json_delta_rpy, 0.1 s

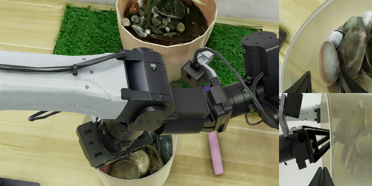R 139 -23 156, -43 90 -9, 5 -7 -100, 2. L 81 91 125, 0 29 -96, 57 -78 -24, 35. Camera -125 1 740, 47 6 -88, 13 -99 0

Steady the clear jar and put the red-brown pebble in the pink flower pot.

{"right": {"position": {"x": -0.6, "y": 0.0, "z": -0.5}, "rotation": {"roll": -0.2, "pitch": 0.4, "yaw": 0.0}, "grip": 0.04}, "left": {"position": {"x": 0.4, "y": 0.7, "z": -3.4}}}
